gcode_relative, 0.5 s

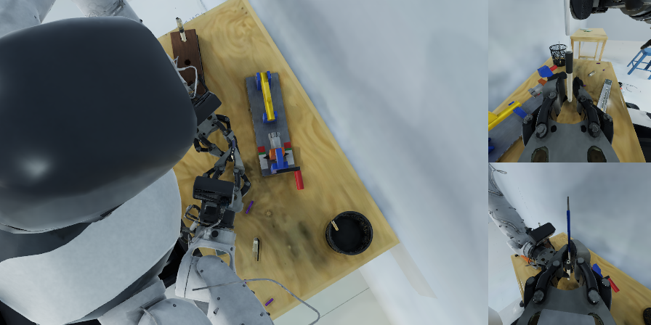R 242 -10 232, 67 74 0, 74 -67 0, 3. L 246 3 115, 26 -97 -1, -97 -26 0, 10. Camera 155 -197 1359, 8 14 -99, 86 -51 0

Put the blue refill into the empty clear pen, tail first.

T1 G91 G1 X-6.2 Y4.5 Z-10.8 A-7.7 B-9.4 C0.4 S0.0
T2 G91 G1 X0.0 Y0.0 Z0.0 A0.0 B0.0 C0.0 S0.0
